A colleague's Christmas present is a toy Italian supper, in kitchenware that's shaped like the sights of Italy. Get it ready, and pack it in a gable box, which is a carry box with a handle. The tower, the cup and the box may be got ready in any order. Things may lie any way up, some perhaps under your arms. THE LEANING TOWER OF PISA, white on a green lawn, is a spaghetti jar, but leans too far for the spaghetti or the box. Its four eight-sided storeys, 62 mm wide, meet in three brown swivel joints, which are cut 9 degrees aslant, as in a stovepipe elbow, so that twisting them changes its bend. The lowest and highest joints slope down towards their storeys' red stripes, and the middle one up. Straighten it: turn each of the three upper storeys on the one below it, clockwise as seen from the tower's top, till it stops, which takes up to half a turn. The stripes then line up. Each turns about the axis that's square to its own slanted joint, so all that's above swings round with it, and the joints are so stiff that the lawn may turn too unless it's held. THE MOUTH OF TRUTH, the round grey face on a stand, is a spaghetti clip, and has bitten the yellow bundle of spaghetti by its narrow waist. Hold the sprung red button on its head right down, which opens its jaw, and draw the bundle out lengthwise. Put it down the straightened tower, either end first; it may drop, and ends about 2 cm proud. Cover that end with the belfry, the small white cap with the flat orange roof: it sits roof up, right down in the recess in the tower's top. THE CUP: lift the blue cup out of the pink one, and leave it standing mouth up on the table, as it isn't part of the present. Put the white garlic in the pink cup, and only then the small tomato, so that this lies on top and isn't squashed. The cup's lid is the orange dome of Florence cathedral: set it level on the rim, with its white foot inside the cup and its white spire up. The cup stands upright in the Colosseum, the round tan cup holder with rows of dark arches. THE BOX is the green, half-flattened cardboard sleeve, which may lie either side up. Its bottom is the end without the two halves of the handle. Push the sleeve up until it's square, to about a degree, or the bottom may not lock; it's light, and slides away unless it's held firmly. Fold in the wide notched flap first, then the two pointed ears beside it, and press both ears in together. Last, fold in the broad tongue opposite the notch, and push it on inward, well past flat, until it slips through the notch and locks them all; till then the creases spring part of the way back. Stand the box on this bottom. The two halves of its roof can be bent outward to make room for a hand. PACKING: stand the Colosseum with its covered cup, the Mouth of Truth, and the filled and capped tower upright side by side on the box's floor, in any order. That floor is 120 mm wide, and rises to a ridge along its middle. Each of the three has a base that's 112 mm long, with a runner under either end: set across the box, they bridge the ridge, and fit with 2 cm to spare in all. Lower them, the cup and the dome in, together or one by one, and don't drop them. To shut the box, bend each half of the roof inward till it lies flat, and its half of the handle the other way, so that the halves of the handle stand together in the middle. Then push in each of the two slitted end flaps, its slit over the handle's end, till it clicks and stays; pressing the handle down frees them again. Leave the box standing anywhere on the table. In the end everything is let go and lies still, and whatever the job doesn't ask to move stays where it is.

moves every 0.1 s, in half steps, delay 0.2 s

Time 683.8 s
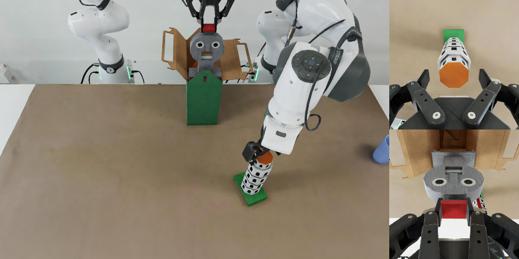C555 R514618417502597475600499505035e416585498 L555667341500600500408500460087e595611453

R488614504
R484612507496504502490
R480610509496504502490
R480608509496504502490
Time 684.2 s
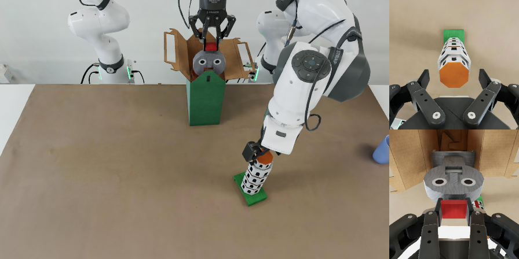C555 R516634416502597476600500506035e416585499 L555667341500600500408500460087e595611453

R478608509496506502490
R478608509496506502490
R478602507496508502490
R478594505494508502490
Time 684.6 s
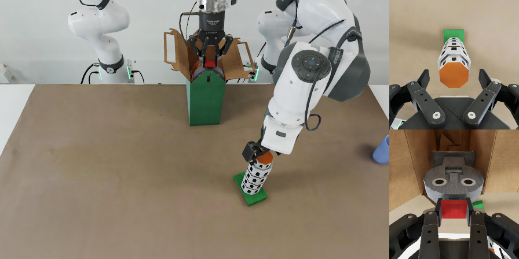C555 R516650416502597476600500507035e416585500 L555667341500600500408500460087e595611453

R476574499494508502490
R476558495494508502490
R476546489494508502490
R478540487494506502490
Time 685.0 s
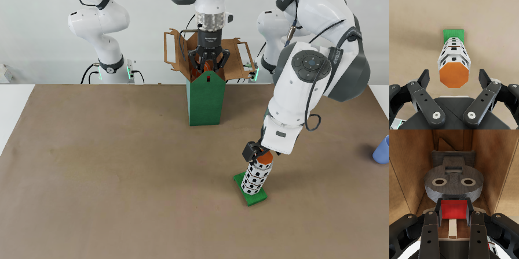C555 R515662416502597477600499507035e416585500 L555667341500600500408500460087e595611453

R482532489494506502490
R484528489494506504490
R486520491494506504490
R488516494494506504490
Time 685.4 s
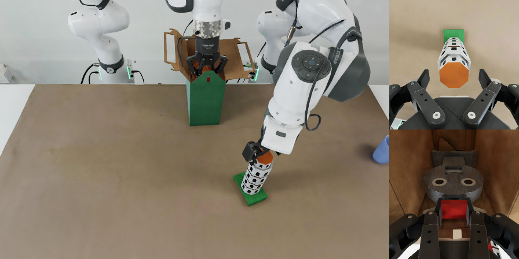C555 R514666415502597477600499506035e415585500 L555667341500600500408500460087e595611453

R488514494494506504490
R488512494494506504490
R488512494494506504490
R488512494494506504490
R488514496496504504490
